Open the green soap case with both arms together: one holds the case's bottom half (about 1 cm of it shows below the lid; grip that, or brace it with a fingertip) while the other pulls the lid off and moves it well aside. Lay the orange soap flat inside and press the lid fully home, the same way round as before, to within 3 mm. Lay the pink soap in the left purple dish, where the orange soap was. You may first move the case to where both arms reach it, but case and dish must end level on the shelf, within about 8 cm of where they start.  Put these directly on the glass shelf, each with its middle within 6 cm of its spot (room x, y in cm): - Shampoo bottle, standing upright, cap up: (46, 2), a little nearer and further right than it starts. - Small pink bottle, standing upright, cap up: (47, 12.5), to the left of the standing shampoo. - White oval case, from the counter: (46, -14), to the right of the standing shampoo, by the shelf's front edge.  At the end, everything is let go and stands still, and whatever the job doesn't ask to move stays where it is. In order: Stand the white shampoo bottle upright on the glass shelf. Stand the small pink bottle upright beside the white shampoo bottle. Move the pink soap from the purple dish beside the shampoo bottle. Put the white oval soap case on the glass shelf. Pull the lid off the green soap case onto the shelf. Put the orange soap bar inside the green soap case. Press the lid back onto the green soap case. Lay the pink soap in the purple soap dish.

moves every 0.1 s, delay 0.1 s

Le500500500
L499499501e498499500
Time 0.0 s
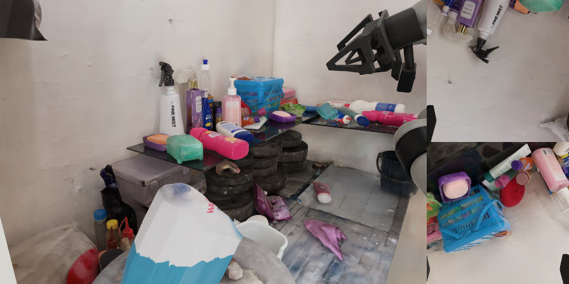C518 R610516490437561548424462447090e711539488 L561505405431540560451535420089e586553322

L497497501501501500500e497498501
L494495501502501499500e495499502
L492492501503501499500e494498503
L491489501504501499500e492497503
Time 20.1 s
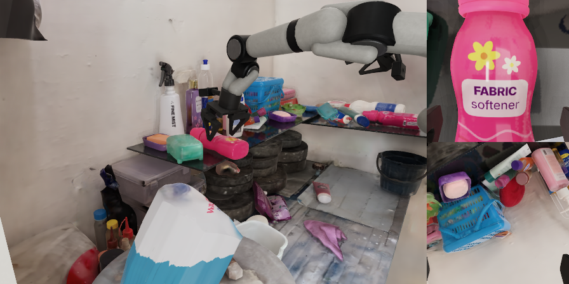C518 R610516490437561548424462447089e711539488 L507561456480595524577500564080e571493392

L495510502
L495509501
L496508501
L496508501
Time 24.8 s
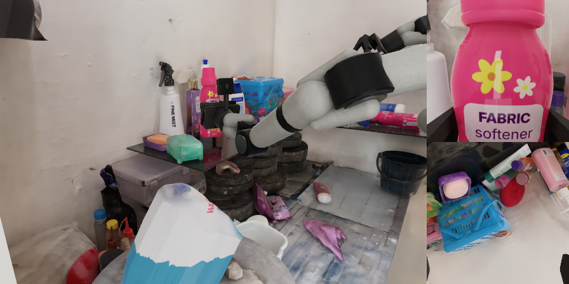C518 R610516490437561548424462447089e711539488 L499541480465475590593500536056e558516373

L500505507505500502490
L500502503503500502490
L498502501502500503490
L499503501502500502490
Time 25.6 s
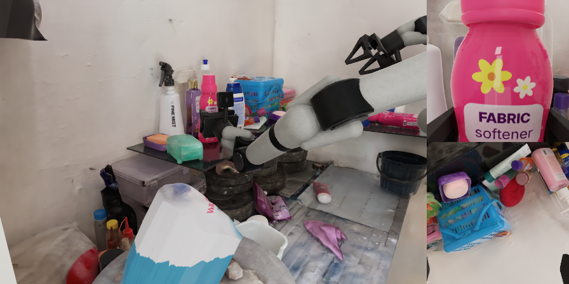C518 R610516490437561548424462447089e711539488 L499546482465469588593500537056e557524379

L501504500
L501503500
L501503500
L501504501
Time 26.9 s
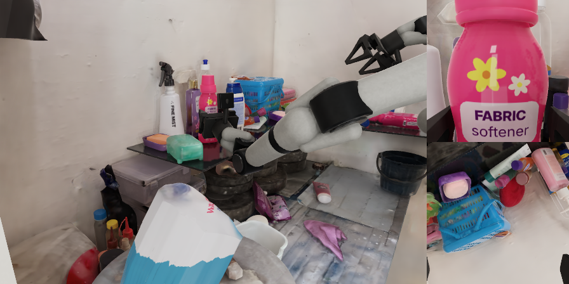C518 R610516490437561548424462447089e711539488 L499547482466468588593500536081e556525379

L500497500
L500497500
L500497500
L500498501
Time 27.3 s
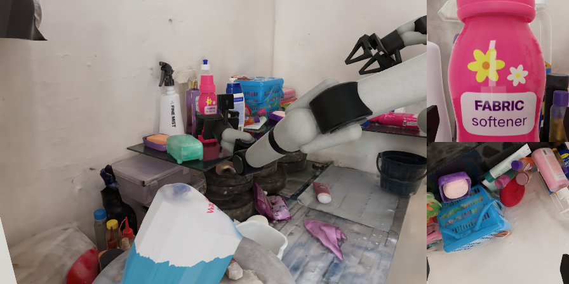C518 R610516490437561548424462447089e711539488 L499547482466468588593500536085e556524378

L505493487
L510488474
L508486469
L502485466497498499500
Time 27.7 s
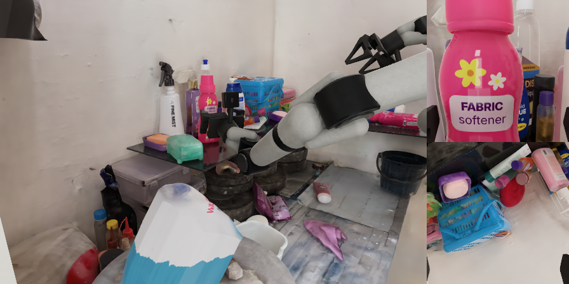C518 R610516490437561548424462447089e711539488 L503544476467469589594500535085e558520372

L503486464493499498500
L501489472494499498500
L493491476491497496500
L492498479485498492500
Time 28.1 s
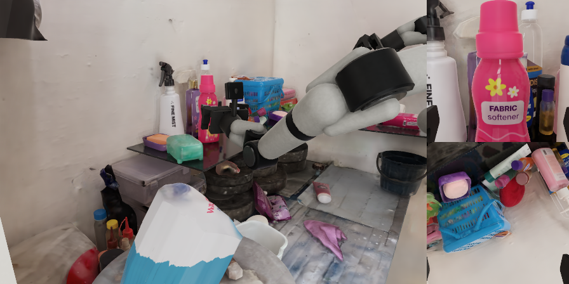C518 R610516490437561548424462447089e711539488 L503541464465479591593501536085e562510361

L494496481483500492500
L488492479484498494500
L489496480484498493500
L492499483483499492500
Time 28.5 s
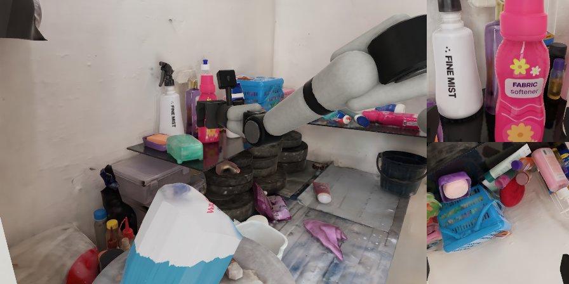C518 R610516490437561548424462447089e711539488 L500540458464507593593500536085e568500354

L491497484483499492500
L490496483484498493500
L489495481484498493505
L490494483484498493505
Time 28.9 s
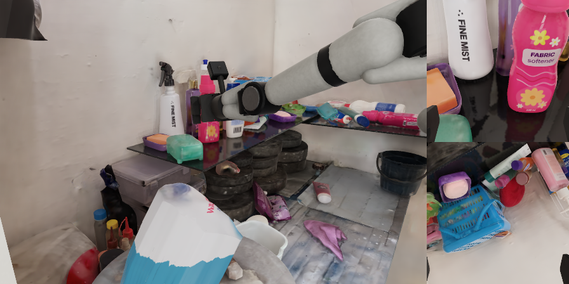C518 R610516490437561548424462447089e711539488 L497541451465534587593499537086e573493352

L490494484484498493500
L492493487485499493500e502492507
L494494490484500493500e500493511
L492497487483500493500
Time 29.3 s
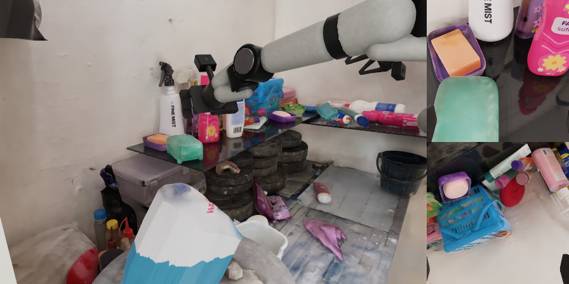C518 R610516490437561548424462447089e711539488 L493540443467557575592499540088e575489354

L493498487485500494500
L495496492488500495500
L497496495490501496500
L498497499494501498500
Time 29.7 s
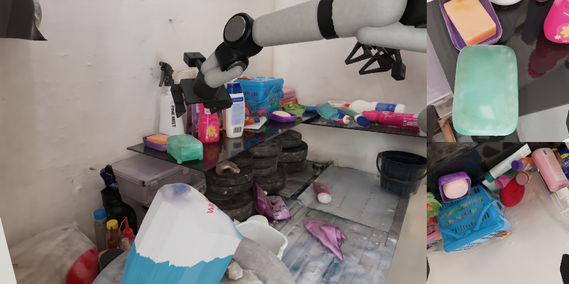C518 R610516490437561548424462447089e711539488 L490540437472573563591499541088e575487360

L499498499495500498500
L499499497494500497500
L498498496494500498500
L498497497494500498500
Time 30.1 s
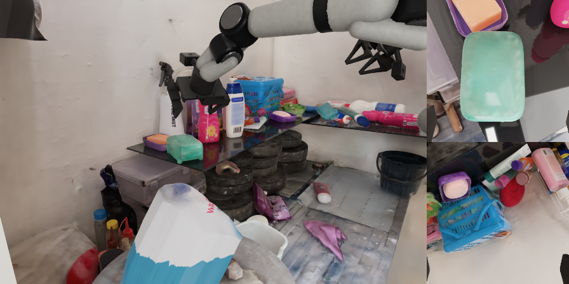C518 R610516490437561548424462447089e711539488 L489540435474578557591500541088e574487364

L498498497494500497500
L498497499496500498500
L500498502
L501499503
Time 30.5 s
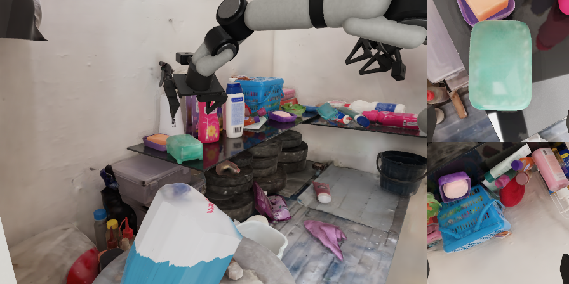C518 R610516490437561548424462447089e711539488 L488539434477582552591500541088e574486368

hold
hold
hold
R500499501e500500500
R500497503500500501500e500500501
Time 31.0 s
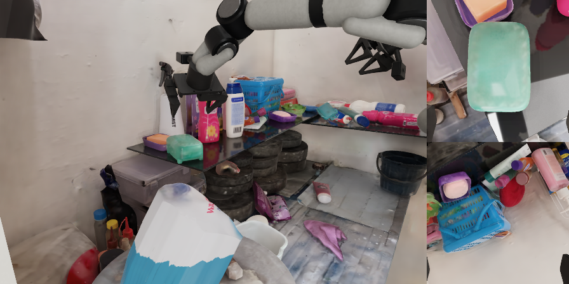C518 R610516490436561548424462447089e711539488 L488539434477582552591500541088e574486368

R500494507499501502500e499500501
R500491511498501502500e498500502
R501487516497502504500e498500503
R502484519497502505500e498501503
R502481521497502506500e497501504
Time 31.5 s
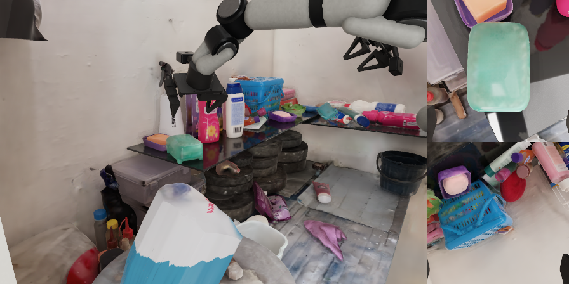C518 R610512495435560547424458450089e710539490 L488539434477582552591500541088e574486368

R502479524497502507500e496500505
R503478527496502507500e496500505
R504477530495503507500e495499506
R504477533495503508500e494500506
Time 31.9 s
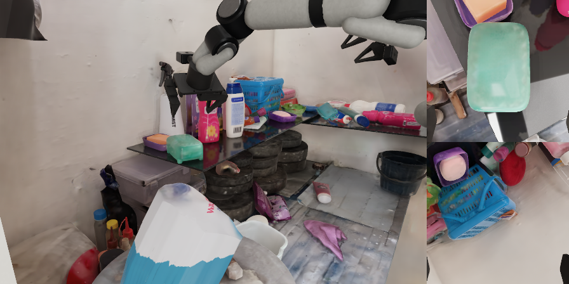C518 R611505506432558546426448456089e708539492 L488539434477582552591500541088e574486368

R504477534495502508500e494500507
R505478536494502509500e493500507
R504480537494503509500e492500508
R503483538494502508500e491499509
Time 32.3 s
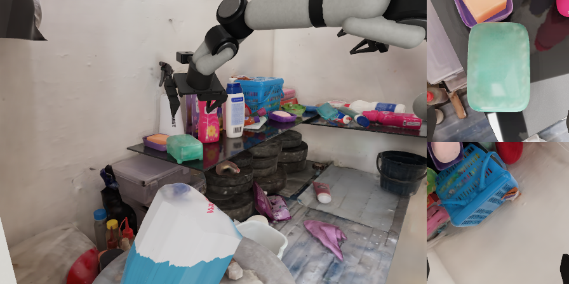C518 R613497521428554544431438464089e705539495 L488539434477582552591500541088e574486368

R502485538493502507500e489498509
R501487538493502507500e488497509
R498490537493501506500e487497509
R495494536493500506500e486496510
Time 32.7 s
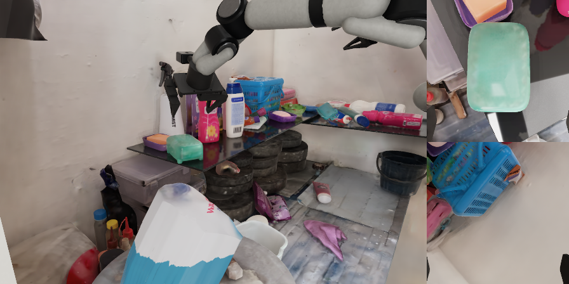C518 R613494537425554540435429473089e701538498 L488539434477582552591500541088e574486368

R491498533493500505500e485496509
R487501529493499504500e484494509
R483505526493498502500e482492509
R480507523494498500500e481491509
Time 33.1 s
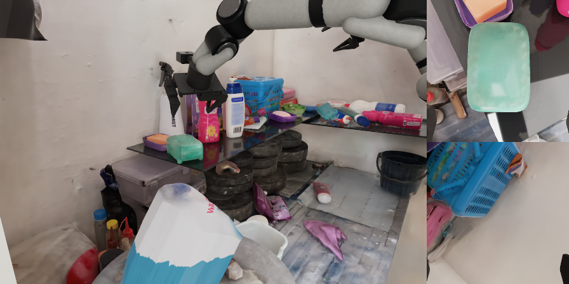C518 R608497550423555533437424482089e695535502 L488539434477582552591500541088e574486368

R475509518494497499500e481489508
R471511512495496498500e480487507
R470514508496496497500e480487506
R468516503497495495500e480486504
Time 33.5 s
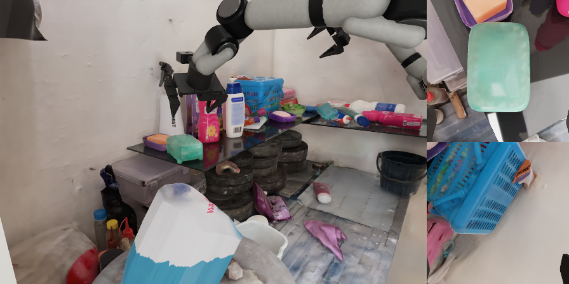C518 R597504557425562525434426485089e687531505 L488539434477582552591500541088e574486368

R467518499498494494500e480484503
R466519495499494493500e480483502
R468519492501494491500e480482500
R470520488502494490500e481481499
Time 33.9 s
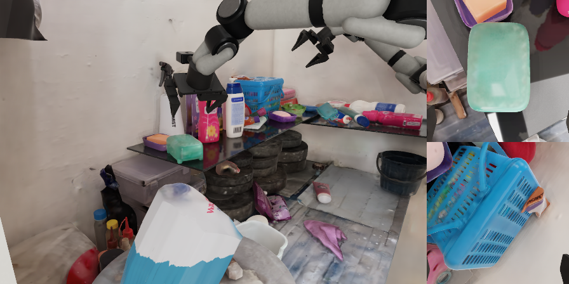C518 R584515556433572517426435482089e679524506 L488539434477582552591500541088e574486368

R473519486503494490500e482480498
R476520487504495489500e483480496
R480520488504495488500e483480495
R484519487505495488500e484480494
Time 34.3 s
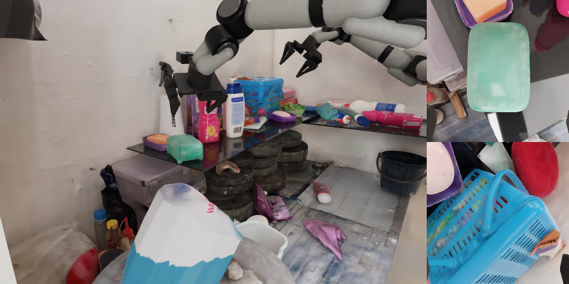C518 R574526551445582516417450475089e672517505 L488539434477582552591500541088e574486368

R488518489507495488500e487480493
R492517490508496488500e488481492
R496515493507497488500e489482492
R499513495507497489500e490483492
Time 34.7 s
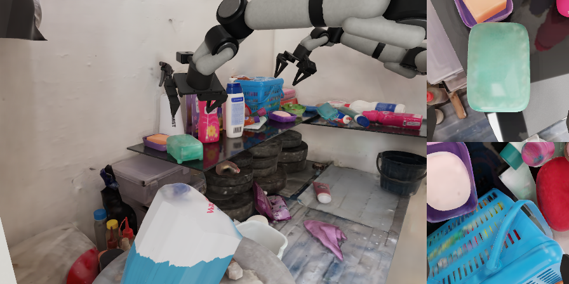C518 R572535547460589521411468467089e667510502 L488539434477582552591500541088e574486368

R502511498508497489500e491484491
R503510499508497490500e492485492
R504507500507498491500e493486492
R505506501507498492500e494488492
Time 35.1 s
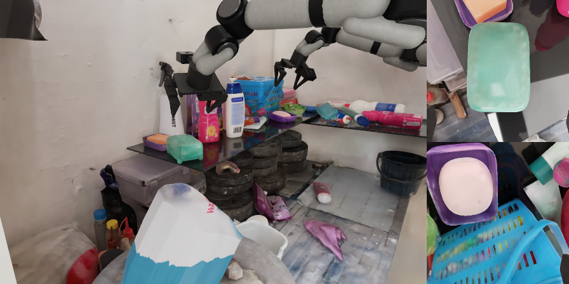C518 R573540547474592529409486462089e664504499 L488539434477582552591500541088e574486368

R506504502506499493500e495489493
R505503502505499494500e495491494
R505502503504499495500e496494495
R503501502503499496500e497496497
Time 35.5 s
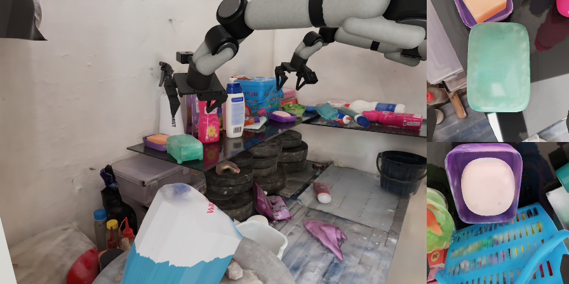C518 R576541548482592535408497460089e663500497 L488539434477582552591500541088e574486368

R502501501502499497500e498497498
R501502500e499499499
R501502500
R501502500
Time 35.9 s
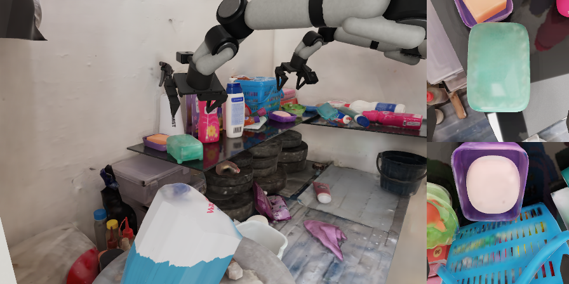C518 R576541549483591537409499460089e662500496 L488539434477582552591500541088e574486368

R500502500
R500502500
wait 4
R499514507500500500486
R497527514500500500486
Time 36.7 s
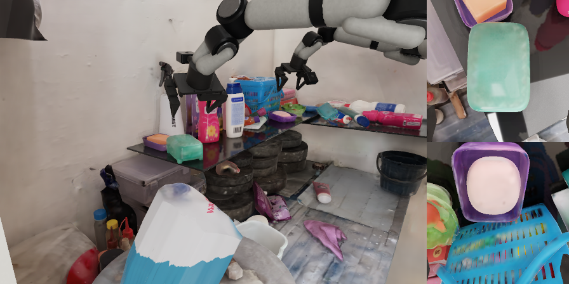C518 R576542550484591538409501459082e661501496 L488539434477582552591500541088e574486368

R495530514499501501493
R494525511499500501490
R492516508499500503490
R493514507499500503495
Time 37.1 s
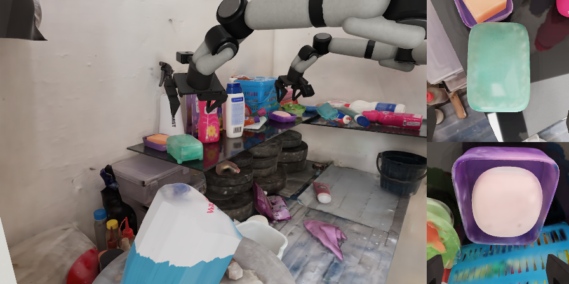C518 R576554555485591538408502460064e659505498 L488539434477582552591500541088e574486368

R494513506
R495511504
R495507501
R496504500
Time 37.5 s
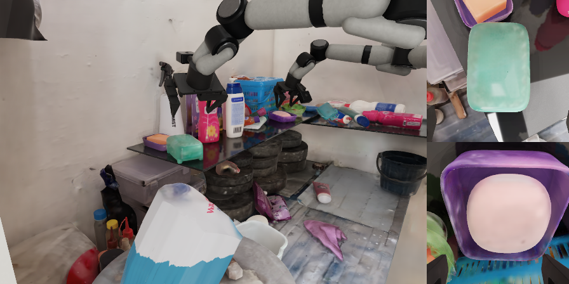C518 R575560557485592537408502460064e657508499 L488539434477582552591500541088e574486368

R496504501
R496504500
R497505501
R497505500
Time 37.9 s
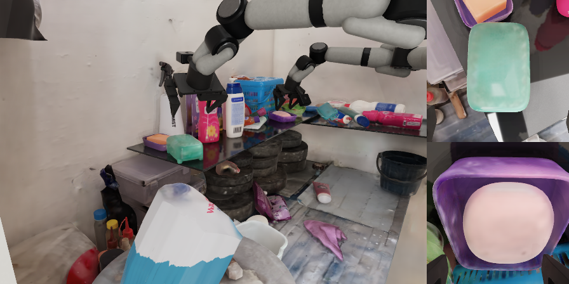C518 R575563557485592537408501460064e657509500 L488539434477582552591500541088e574486368

R497502500
R497499499
R497498500
R497498500
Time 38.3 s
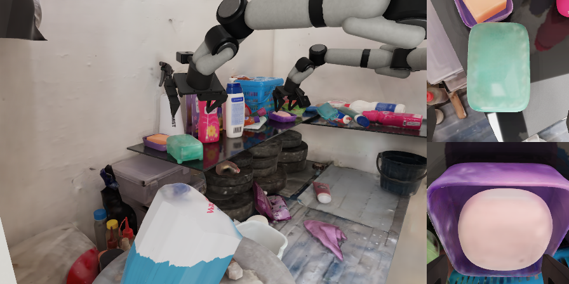C518 R574564557484592537408500460064e657510500 L488539434477582552591500541088e574486368

R498498500
R498498501
R498498500
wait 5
R499500499
R499502499
R499505499
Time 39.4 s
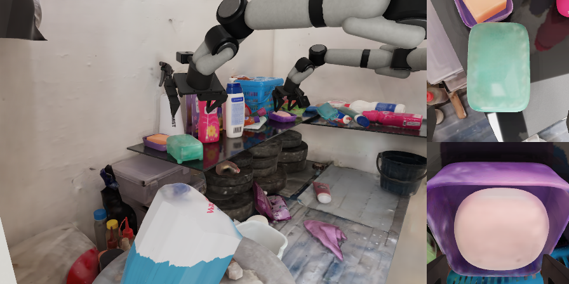C518 R574564557483591537409500459064e657510500 L488539434477582552591500541088e574486368

R500507500
R501508500
R502508500
R502508501
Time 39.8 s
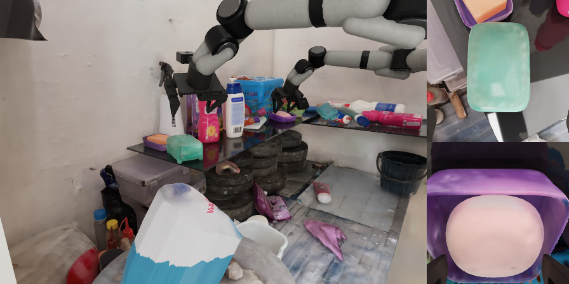C518 R573566556482591536409498459064e657511500 L488539434477582552591500541088e574486368

R503509502
R504508501
R504507501
R505507500500501498495
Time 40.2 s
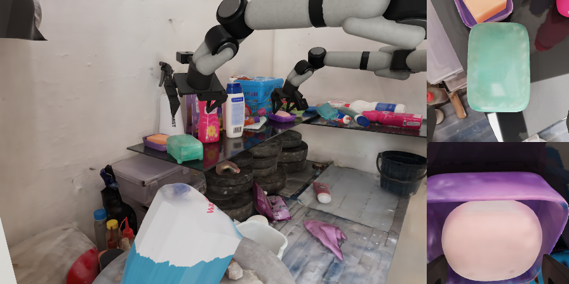C518 R572566557481591537409498459064e658511500 L488539434477582552591500541088e574486368

R504507500500501498495
R504507500500500498490
R504506500500500498490
R504506500500500498490
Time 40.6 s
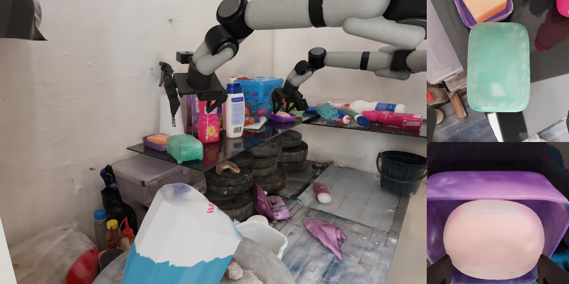C518 R572566557481591537408498460054e658511500 L488539434477582552591500541089e574486368

R504508500500500498495
R504508499
R504508500
R504507499
